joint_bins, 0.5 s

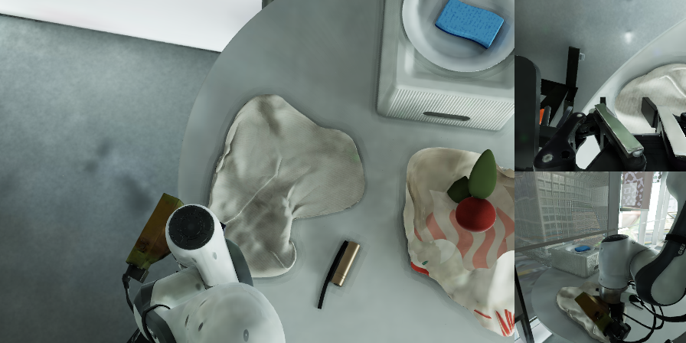R joints 14 19 24 -145 -26 160 141, 326 309 37, 0 0 -100, 98 20 0, 47. Camera 230 107 1438, 21 16 -96, 62 -78 0

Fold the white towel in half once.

135 136 119 130 119 133 135 129
